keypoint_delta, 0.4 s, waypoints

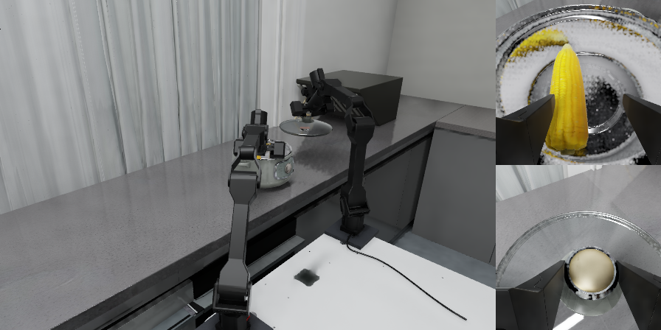R 258 418 1520, -20 66 72, 96 0 26, 41. L 52 507 1280, 11 59 80, 99 0 -14, 64. Camera 638, 0 40 92, 100 0 0

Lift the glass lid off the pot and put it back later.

R500500500540500511460499489 L492479486502502500493502499
